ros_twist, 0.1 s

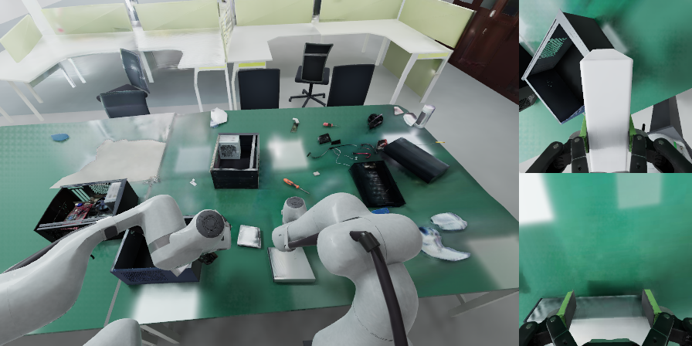R 462 -220 29, -2 0 -100, -8 -100 1, 88. L 331 165 320, 26 34 -90, -59 -69 -43, 46. Camera -45 -58 1095, 69 -3 -73, -7 -100 -2

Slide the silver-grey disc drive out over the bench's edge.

right_twist: {linear: {x: -0.013, y: 0.003, z: -0.039}, angular: {x: 0.00, y: 0.00, z: 0.00}}
right_gripper: {position: 0.088}
left_twist: {linear: {x: 0.065, y: 0.115, z: -0.007}, angular: {x: -0.25, y: 0.18, z: 0.41}}
left_gripper: {position: 0.007}
